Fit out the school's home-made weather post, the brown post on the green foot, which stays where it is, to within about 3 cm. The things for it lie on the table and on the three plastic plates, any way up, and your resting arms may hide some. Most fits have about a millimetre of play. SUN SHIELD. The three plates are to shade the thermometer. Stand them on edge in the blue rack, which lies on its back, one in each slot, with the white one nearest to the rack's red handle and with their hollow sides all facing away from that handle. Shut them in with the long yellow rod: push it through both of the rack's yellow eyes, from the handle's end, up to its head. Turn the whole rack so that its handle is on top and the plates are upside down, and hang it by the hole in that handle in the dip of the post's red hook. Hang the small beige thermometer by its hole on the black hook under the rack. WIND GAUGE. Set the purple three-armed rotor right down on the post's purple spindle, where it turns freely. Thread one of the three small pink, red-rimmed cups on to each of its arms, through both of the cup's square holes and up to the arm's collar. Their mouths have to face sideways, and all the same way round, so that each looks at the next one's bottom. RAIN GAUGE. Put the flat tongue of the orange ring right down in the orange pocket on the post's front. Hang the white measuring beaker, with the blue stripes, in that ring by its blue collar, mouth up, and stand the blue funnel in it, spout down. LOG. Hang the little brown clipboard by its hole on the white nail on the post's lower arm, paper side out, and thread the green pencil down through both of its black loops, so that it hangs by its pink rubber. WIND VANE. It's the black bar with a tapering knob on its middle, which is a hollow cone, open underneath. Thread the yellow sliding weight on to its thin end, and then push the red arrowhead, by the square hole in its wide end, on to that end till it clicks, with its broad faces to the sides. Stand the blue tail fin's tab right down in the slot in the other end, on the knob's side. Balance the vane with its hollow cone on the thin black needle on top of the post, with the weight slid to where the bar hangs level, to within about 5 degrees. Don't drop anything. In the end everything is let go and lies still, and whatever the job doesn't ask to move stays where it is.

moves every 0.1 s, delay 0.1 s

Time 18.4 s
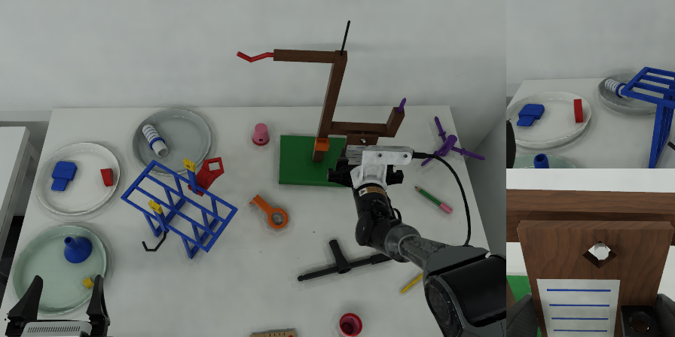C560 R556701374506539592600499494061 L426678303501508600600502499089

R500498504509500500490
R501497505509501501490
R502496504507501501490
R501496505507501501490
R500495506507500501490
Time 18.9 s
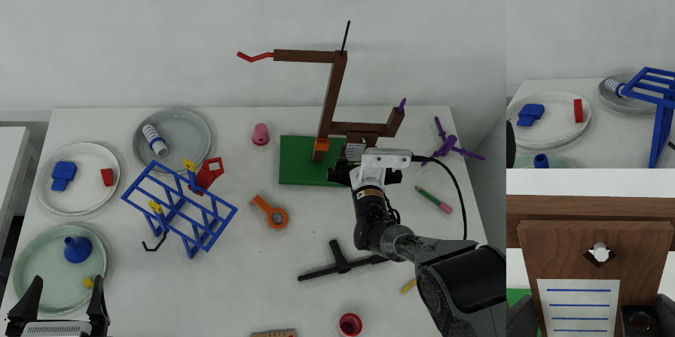C560 R556702376506532595600499494061 L426678303501508600600502499089

R500494506507500501490
R500495504505500501490
R500497502
R500497501
R500497501
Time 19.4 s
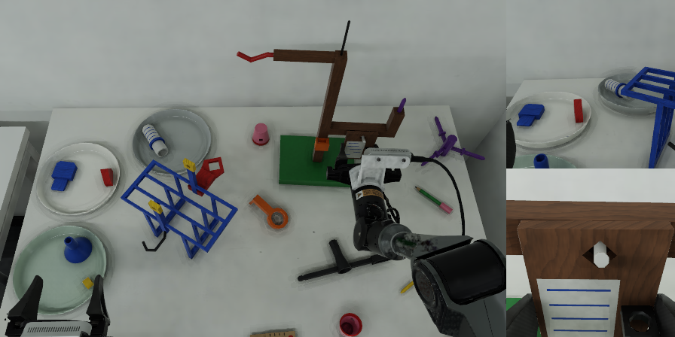C560 R556702377505527596600500494061 L426678303501508600600502499089

R500497500
R500497500
R500497500
R500496500
R500497500
R500497500
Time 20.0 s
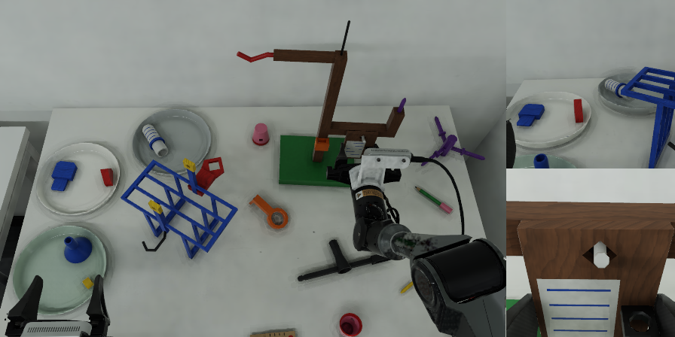C560 R556702378505527596600500494061 L426678303501508600600502499089

R500497500
R500497500
R500498499
hold
hold
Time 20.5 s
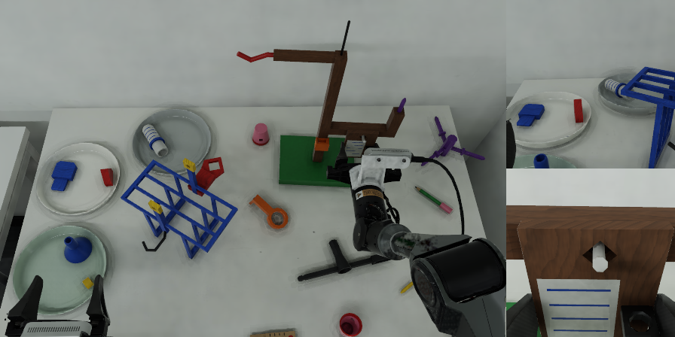C560 R556701378506526596600500494061 L426678303501508600600502499089

hold
hold
R500500499499500500514
R500499500499500500512
R500499500499500500508
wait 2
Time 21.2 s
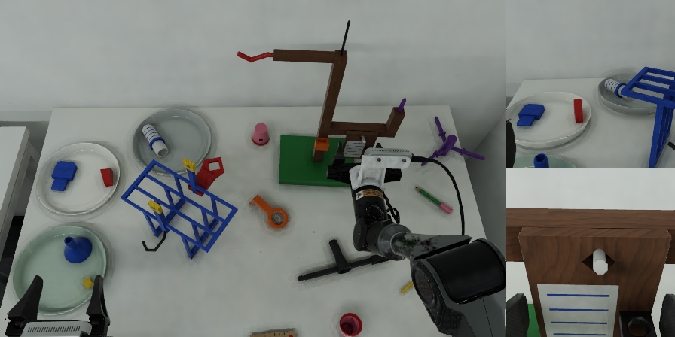C560 R556701378506525597600500494072 L426678303501508600600502499089

hold
R498498492
R496495485
R496495481
R498497482
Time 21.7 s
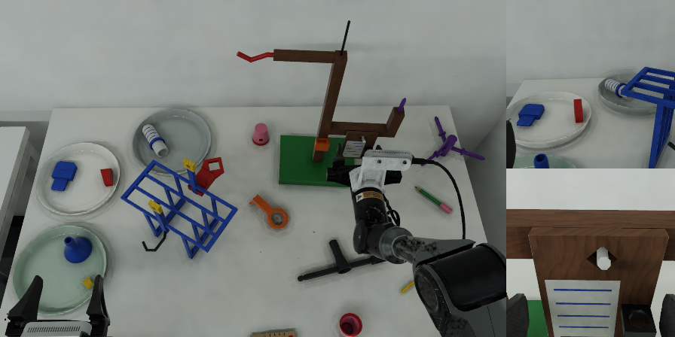C560 R555700375505527596600500495072 L426678303501508600600502499089

R500498485
R502497488
R502497490
R502498492
R502500492
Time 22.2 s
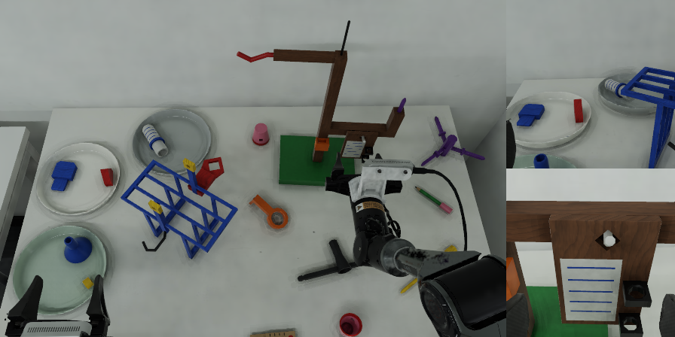C560 R554698369505527596600501495072 L426678303501508600600502499089

R503501492
R503501493
R503501496
R503501498
R502501499
